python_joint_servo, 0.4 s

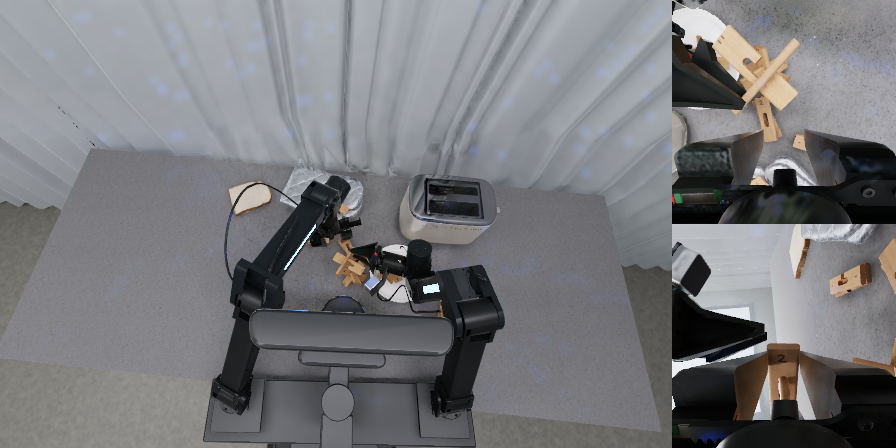R joints 10 120 42 55 -59 -110, 372 -33 148, 31 93 -22, -10 -19 -98, 27. L joints -26 132 117 -74 9 -39, 394 28 166, -8 -15 -99, -22 97 -13, 41. Camera 73 25 1054, 39 0 -92, 3 -100 1
right.servo_j([0.175, 2.099, 0.730, 0.968, -1.025, -1.919])
right.gripper.move(0.027)
left.servo_j([-0.460, 2.297, 2.048, -1.294, 0.154, -0.674])
left.gripper.move(0.041)

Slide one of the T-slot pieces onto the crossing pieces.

right.servo_j([0.175, 2.099, 0.730, 0.968, -1.025, -1.920])
right.gripper.move(0.015)
left.servo_j([-0.436, 2.442, 2.164, -1.265, 0.059, 0.294])
